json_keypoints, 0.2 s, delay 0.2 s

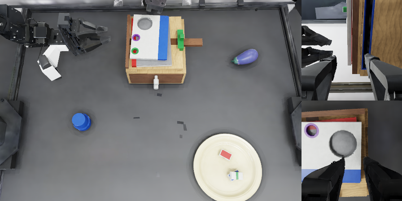R 299 13 164, 1 25 -97, 100 -9 -1, 23. L 249 135 113, -1 -100 0, -1 0 -100, 35. Camera -116 8 679, 30 1 -95, -1 -100 -1
{"right": {"points": [298.0, -16.9, 279.8, 278.0, 14.6, 163.8, 320.5, 10.9, 163.3]}, "left": {"points": [250.7, 255.4, 113.1, 248.7, 135.5, 85.1, 249.2, 135.3, 140.1]}}

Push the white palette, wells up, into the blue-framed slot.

{"right": {"points": [298.0, -16.9, 279.8, 278.1, 14.5, 163.8, 320.4, 10.9, 163.3]}, "left": {"points": [251.8, 254.6, 117.6, 250.3, 134.4, 91.2, 250.0, 134.7, 145.3]}}
